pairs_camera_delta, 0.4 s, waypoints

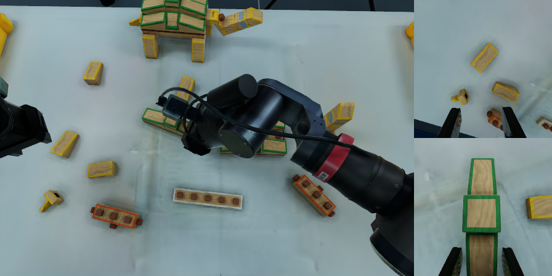R -35 -18 616, -47 7 88, 37 -89 27, 45. L -334 9 486, -1 29 96, 91 -40 14, 47. Camera 623, 1 -29 -96

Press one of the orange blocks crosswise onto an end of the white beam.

R: position x=+3 y=-1 z=-9 rotation rx=+0.0 ry=+0.1 rz=+0.0 grip=+2 | L: position x=+0 y=+0 z=+0 rotation rx=+0.0 ry=-0.1 rz=+0.0 grip=+1
